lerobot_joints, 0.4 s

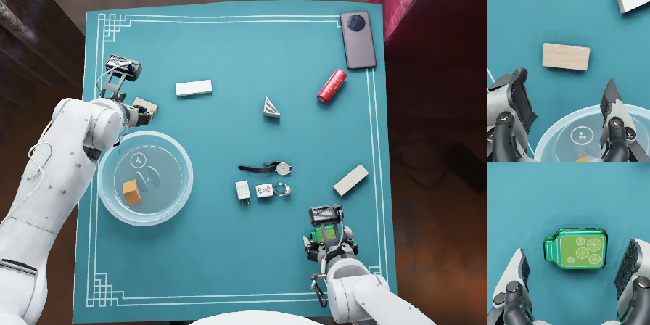R joints -112 -49 56 -120 -64 40 41, 198 -187 21, 42 5 -90, 12 -99 -1, 92. L joints 53 -60 -51 -71 47 2 -56, 511 256 66, 38 -12 -92, -30 -95 0, 70. Camera 237 11 992, 15 -1 -99, -2 -100 0
{"right_j1.pos": -111.6, "right_j2.pos": -48.7, "right_j3.pos": 55.8, "right_j4.pos": -119.9, "right_j5.pos": -64.2, "right_j6.pos": 39.8, "right_j7.pos": 41.1, "right_grip.pos": 76, "left_j1.pos": 52.7, "left_j2.pos": -59.8, "left_j3.pos": -50.7, "left_j4.pos": -71.2, "left_j5.pos": 47.3, "left_j6.pos": 2.4, "left_j7.pos": -55.8, "left_grip.pos": 58}

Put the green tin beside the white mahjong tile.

{"right_j1.pos": -111.7, "right_j2.pos": -49.2, "right_j3.pos": 56.0, "right_j4.pos": -119.4, "right_j5.pos": -64.2, "right_j6.pos": 39.5, "right_j7.pos": 41.1, "right_grip.pos": 78, "left_j1.pos": 55.4, "left_j2.pos": -58.0, "left_j3.pos": -52.3, "left_j4.pos": -77.9, "left_j5.pos": 46.4, "left_j6.pos": 9.0, "left_j7.pos": -59.8, "left_grip.pos": 58}
